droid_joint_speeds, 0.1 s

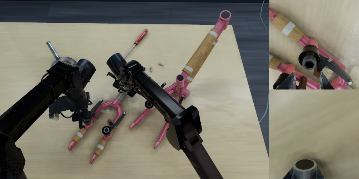R joints 37 150 144 -65 9 67, 473 27 19, 31 6 -95, -49 -84 -22, 25. L joints -23 106 91 -75 0 -122, 320 168 104, -3 -1 -100, 98 17 -3, 32. Camera -11 -6 849, 50 0 -86, 0 -100 0

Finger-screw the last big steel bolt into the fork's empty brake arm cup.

[0.00, 0.00, 0.00, 0.00, 0.00, 0.00, 1.00, 0.05, 0.00, -0.14, 0.13, 0.09, -0.20, 0.62]
